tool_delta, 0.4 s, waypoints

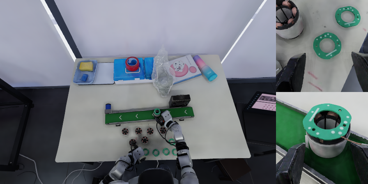R 119 1033 366, -54 44 72, 80 1 60, 53. L 7 1048 127, 62 70 36, 52 -2 -85, 53. Camera 1084, -1 89 46, 100 2 0

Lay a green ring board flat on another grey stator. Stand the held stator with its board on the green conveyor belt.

R474476417495500502499 L500500500500500500501
